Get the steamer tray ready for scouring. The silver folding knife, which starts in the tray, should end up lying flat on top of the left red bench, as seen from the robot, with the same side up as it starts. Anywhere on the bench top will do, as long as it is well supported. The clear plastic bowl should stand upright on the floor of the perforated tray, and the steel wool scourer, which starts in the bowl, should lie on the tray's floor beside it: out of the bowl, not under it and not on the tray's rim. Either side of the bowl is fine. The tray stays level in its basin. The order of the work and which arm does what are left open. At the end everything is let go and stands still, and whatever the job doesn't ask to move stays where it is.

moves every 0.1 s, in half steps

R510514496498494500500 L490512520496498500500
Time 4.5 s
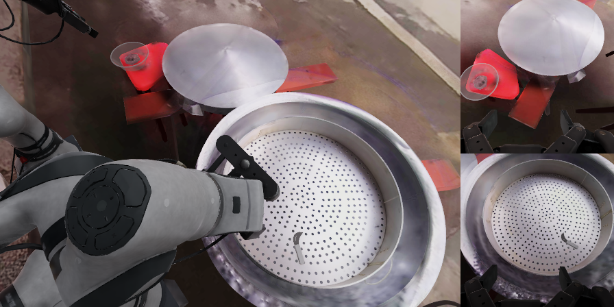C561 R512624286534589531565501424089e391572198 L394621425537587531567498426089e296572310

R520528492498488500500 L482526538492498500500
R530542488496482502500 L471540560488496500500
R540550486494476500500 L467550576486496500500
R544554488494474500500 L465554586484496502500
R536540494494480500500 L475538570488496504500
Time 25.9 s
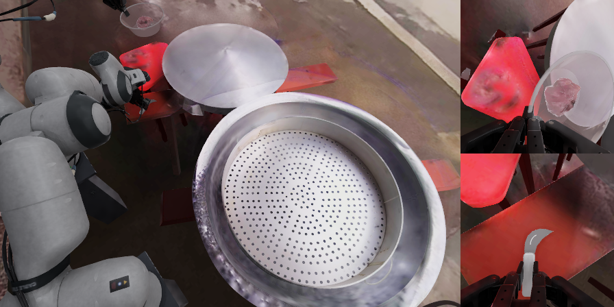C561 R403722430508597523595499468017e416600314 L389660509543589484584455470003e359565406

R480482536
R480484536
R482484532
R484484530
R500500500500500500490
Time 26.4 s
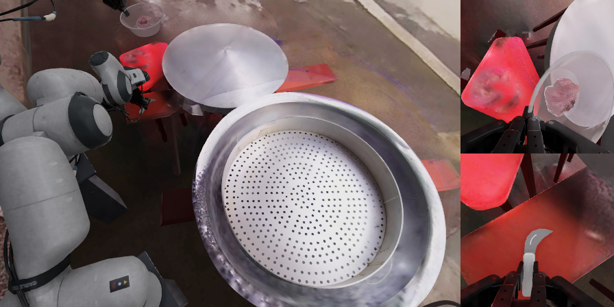C561 R403723432508597524595500468017e415601314 L389660509543589484584455470003e359565406

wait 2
R500498500
R500496500
R500494502
R498492502
R498490502
R498488502
R498486502
R498484502
R498482502
R498482502
R498482502500500500537
R498482502500500500537
R498482502500500500536
R494482502500500500528
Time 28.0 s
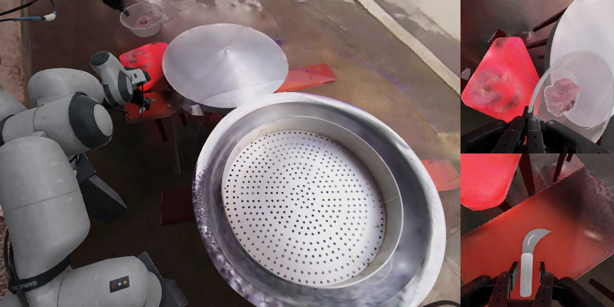C561 R403723431508597523595500468039e416601315 L390660509543589484584455470003e359565406

R492480504500500500518
R490478506500500500509
R492478508
R494478508
R498478508
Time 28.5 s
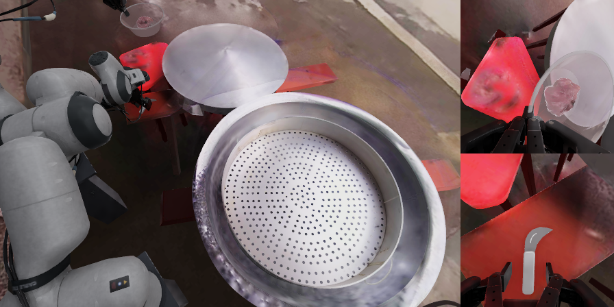C561 R402722431508597523595500468054e415601314 L390660509543589484584455470003e359565406

R500484506
R502492504
hold
R502504502
R504480500
R506456498
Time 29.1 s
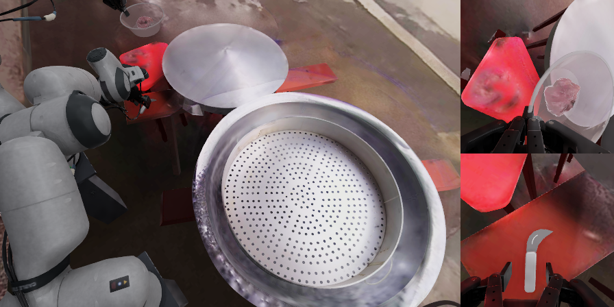C561 R402719432508597523595500468054e416599314 L390660509543589484584455470003e359565405

R518434484 L512500486
R530418470 L522500474
R541414452 L532500460
R553422435500500500500 L545498438
R559430423498500500500 L553494421
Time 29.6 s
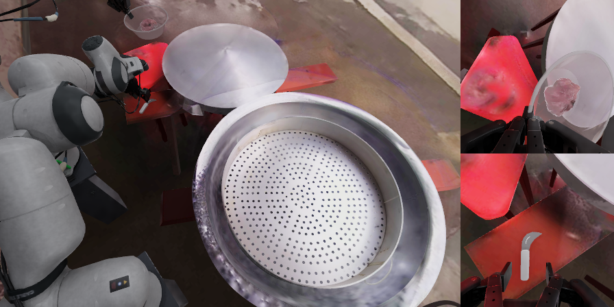C561 R407706429509597524594500465054e417589310 L395661507542589484584455469003e361564403

R563438415 L557490409
R551454431500498500500 L541488418
R551458431 L539488414
R551462431504496498500 L539490410
R557460427506496498500 L545492402
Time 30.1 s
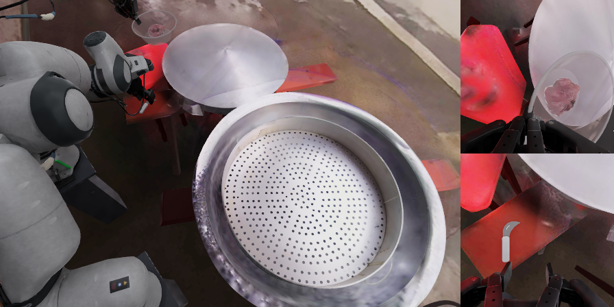C561 R416697419509597521593500463054e421576302 L406661496544589484583454470003e361558395

R551464437506496498500 L539492412
R553462435506496498500 L541490410
R555458433504496500500 L541490410
R559456427504496500500 L545490404
R551462439506496498500 L535490416
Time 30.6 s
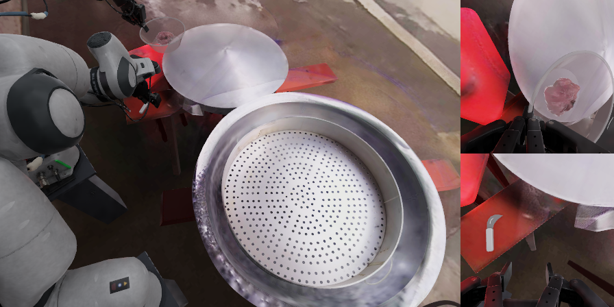C561 R425691409510597521592500460054e425566294 L416661483544588484583453470003e359553387

R551460437506494498500 L537490414
R551460435506494498500 L539492414
R557458429506496498500 L545492408
R549462441506496498500 L537492418
R551460439506496500500 L537492418
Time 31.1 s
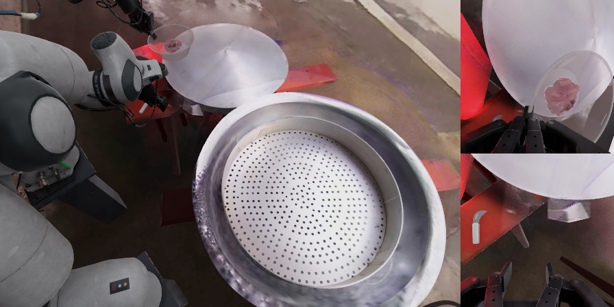C561 R435684399511597521591499458054e429558285 L426661471544588484583453471003e356550381

R551460437506494500500 L537490416
R557458431506494498500 L543490410
R549462441506494498500 L535490422
R549462439508494498500 L537490420
R549460437508494500500 L537492420
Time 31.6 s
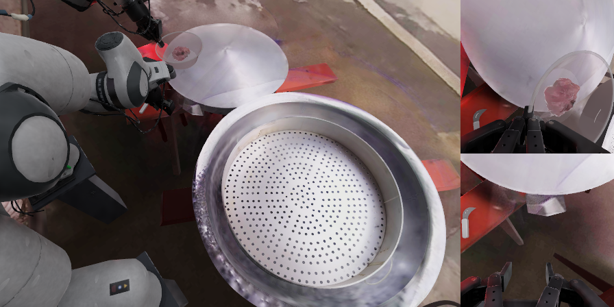C561 R444678389511597521590499457054e433552275 L436661459544588483583453471003e354548376

R555458431506494500500 L543492414
R547464443506494498500 L533492426
R549466439506494498500 L535492424
R549468435506492498500 L537492424
R555468427504492498500 L543490416
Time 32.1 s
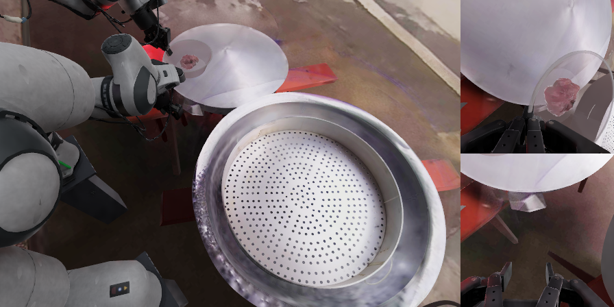C561 R453672379511597522590500456054e438548264 L446661446544588483583453471003e354547373

R547472437504492498500 L535490428
R549474435504492500500 L537490426
R549476431504492500500 L539492426
R557478425502492498500 L545492420
R547480433502492498500 L537492430
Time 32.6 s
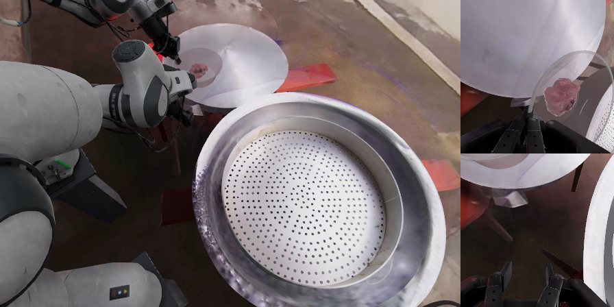C561 R464667369511597523590500456054e442545254 L456661434543589483584454471003e354547370

R547484431502492498500 L539492428
R549486429502492498500 L539490428
R555488423502492498500 L545490422
R547490433502492498500 L537490432
R547492431502492500500 L539490430
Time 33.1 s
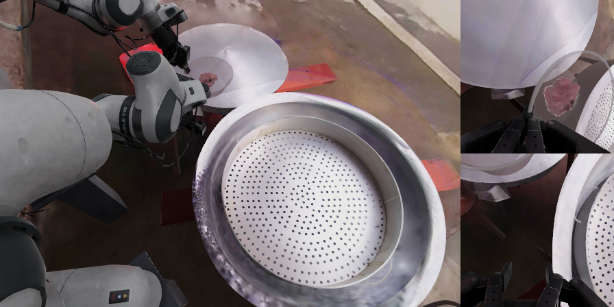C561 R474665358511597523590500456054e444544243 L466661422543589483584454471003e355547367

R547494431502492500500 L541492430
R555496425502492498500e501502432 L549492425
R545496436502492498500e497502442 L541494434
R545496434502492498500 L543496434
R545496434502492498500 L547498435
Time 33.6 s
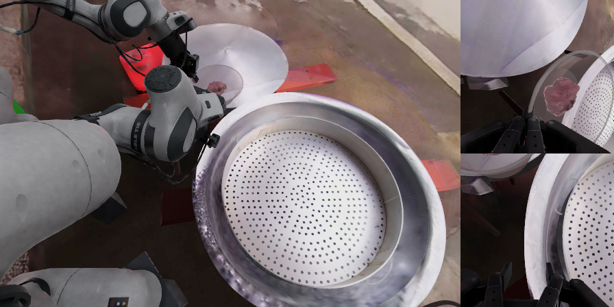C561 R484665347510597523590501456054e445544235 L474660409543588483584453471003e357547365

R549498429502492498500 L553500431
R543498438502492498500 L547500443
R545496436504492498507 L553498443
R547496435504492496507 L559498443
R553498427502492496507 L567496437
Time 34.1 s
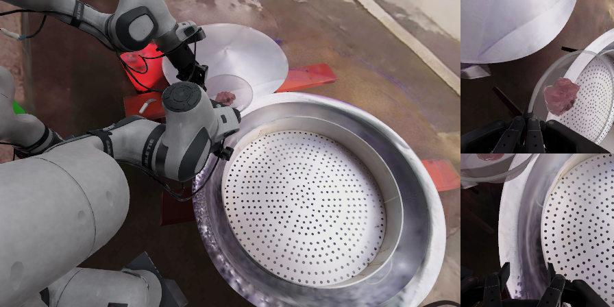C561 R494665336510597523590501456060e445545227 L483660397543588482584453471003e360547363

R543498438502492498500 L559498447
R543498438502492498505 L561498445
R545496438502492498505 L563498443
R553498431502492498500 L569498437
R543498442504492498500 L561496445
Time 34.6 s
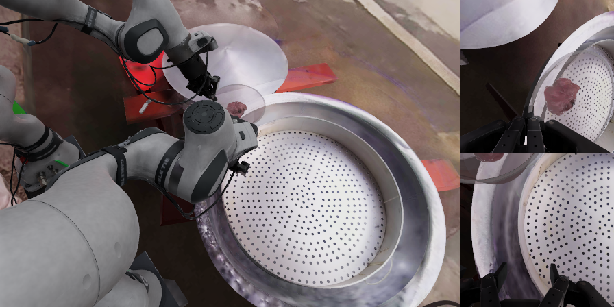C561 R505665325510597522590501456066e445547220 L493660385543589483584454471003e365549362

R545498440504492496506 L563498443
R545498438502492496506 L565498441
R551498433502492496505 L571496435
R543498444502492498500 L563496445
R545498442502492498506 L565498443
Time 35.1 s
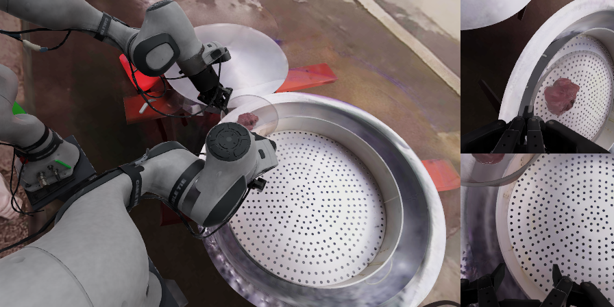C561 R514665314510597523590501455073e444548215 L502660373542589483584454471003e371551361

R547498443502492498506 L567500441
R555498437502492496500 L573500435
R549496447502492496500 L565498443
R553494445502492496506 L567504441
R557492445502492496506 L569508441
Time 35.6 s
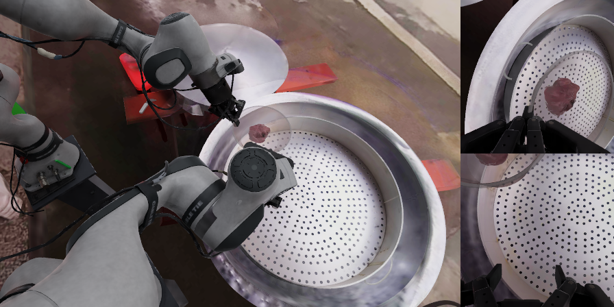C561 R523666303509597524590502456081e444549211 L512661362542589483584455471003e378555359

R565494439500492496500 L575512435
R555494449500492496500 L565510445
R557494447500492494505 L567518443
R559494443500492494505 L569524443
R565496437500492494500 L573530437
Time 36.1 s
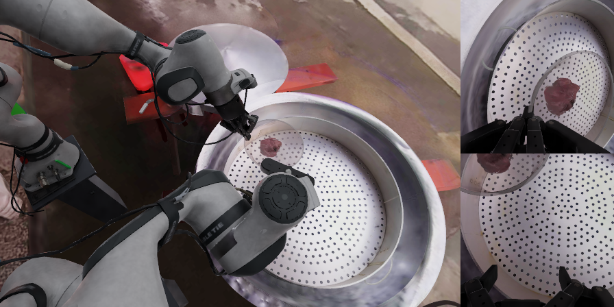C561 R533665292510597524590502456089e444550209 L521665351541589483584455471003e386560356

R557496447500494496500 L565524447
R559496445498494496500 L565534449
R561496443498492496500 L565540451
R569498437498492496500 L567548449
R559500449498492496500 L558540459
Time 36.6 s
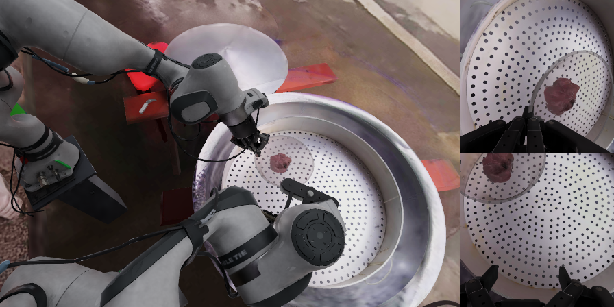C561 R543665280510596525590502456089e445551206 L529673340541589482585455471003e395567353

R561500451498494496500 L556550463
R563500451498494496500 L554558467506498498498
R571500445496494498500 L554566465506498498498
R561500455496494498500e528492530 L548556471
R544500474498494498500 L542562476
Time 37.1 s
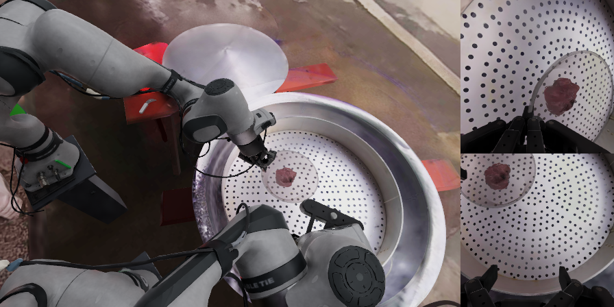C561 R552665269510596525590502456089e448552206 L535685333540590483585456471003e403577349

R528500494498494498500 L536562484
R516502504498494498500 L532560490
R512502506498494498500 L530554492
R512502504498494498500 L528540492
R512500504498494498500 L524530492
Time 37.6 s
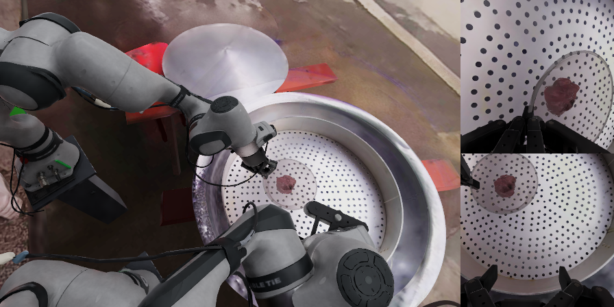C561 R554665269510596525590501457089e449551208 L538697332540590484585457471003e408584348

R510500502 L520522492
R508500502 L518516492
R504502500 L516512492
L514512492
L512514492
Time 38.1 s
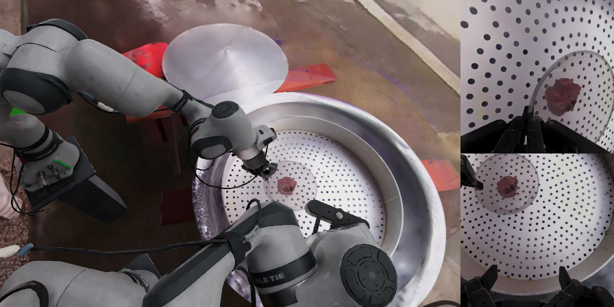C561 R555665269510597523591501459089e450551210 L539701332541590485585456471003e409587348

L512518492
L512516492
L512516492
L512516492
L510516492
L510516492
L510516492
L510516492
L510516492
L510516492
L510516492
L510516492
L510516492500502498538
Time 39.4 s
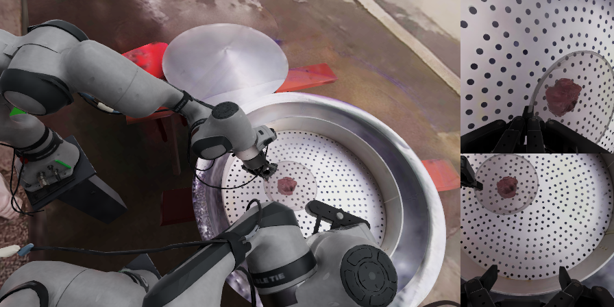C561 R555665269510597524591500459089e450551210 L539702332541590485585456471004e410588348

L510516492500502498538
L510514492500502498534
L512504494500502496525
L510494500500500498516
L506488502500500498507
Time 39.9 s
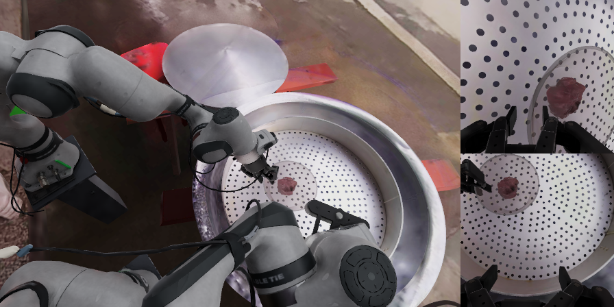C561 R555665269510597524591500459089e450551209 L540705331542589485584455470041e411591348

L502488504
L498492500
L494496500
L492498498
L492498498
L492498500
L492498500
L482478504
L474458508
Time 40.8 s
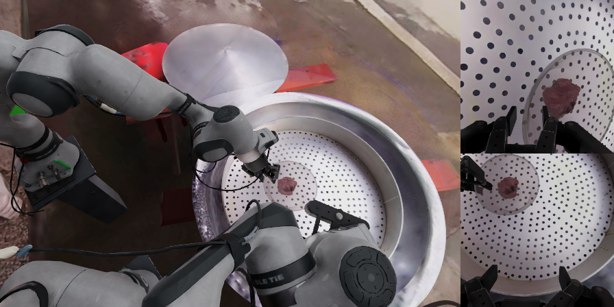C561 R555665269510596524591501459089e450551209 L541703331543589485584454470041e410589348

L460434514
L448418519
L438414523
R502500514 L428416527
R502502526498500500500 L422420531
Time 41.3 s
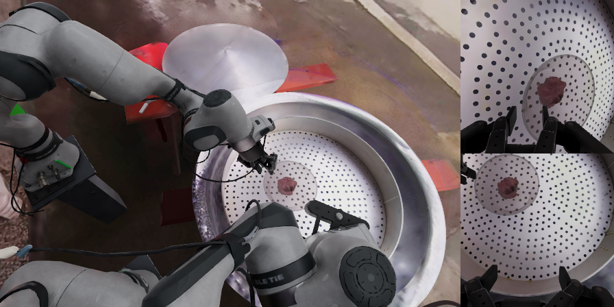C561 R555665270510596524591500459089e450551210 L536689334545588485583453471041e404578350

R502504540496500502500 L416424533500502506500
R502506536 L432446525500502506500
R503508550492504502500 L428450527500504506500
R509510562490504504500 L426450531500504504500
R513512576488504504500 L422444537
